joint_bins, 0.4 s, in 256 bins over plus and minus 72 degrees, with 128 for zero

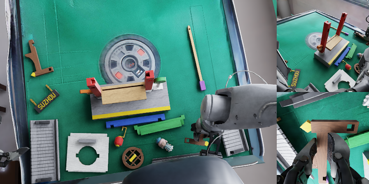R joints -147 60 114 -120 -87 -36 -8, 223 -189 82, -25 7 -97, 28 96 -1, 18. L joints 88 24 -33 -107 36 -30 76, 301 358 331, 61 -79 -3, -78 -61 16, 120. Camera 216 33 1147, 17 -2 -98, -13 -99 0

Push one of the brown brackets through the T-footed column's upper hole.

163 114 122 116 123 126 96 0 128 128 128 128 128 128 128 255
